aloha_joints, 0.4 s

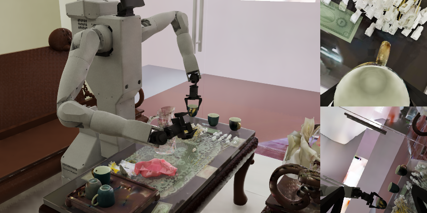R joints -21 -44 40 85 -100 -32 43, 598 -115 257, 32 94 16, 43 1 -90, 89. L joints -26 102 -31 -113 44 4 17, 296 441 90, 18 -37 -91, -89 -45 1, 72. Camera 1363 -1508 912, -53 77 -34, 82 57 0
[-0.460, 1.779, -0.542, -1.964, 0.774, 0.074, 0.304, 0.80, -0.361, -0.776, 0.705, 1.488, -1.753, -0.553, 0.744, 0.99]

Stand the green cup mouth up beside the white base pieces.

[-0.479, 1.699, -0.505, -1.919, 0.714, 0.104, 0.330, 0.35, -0.359, -0.779, 0.709, 1.497, -1.755, -0.550, 0.729, 1.00]
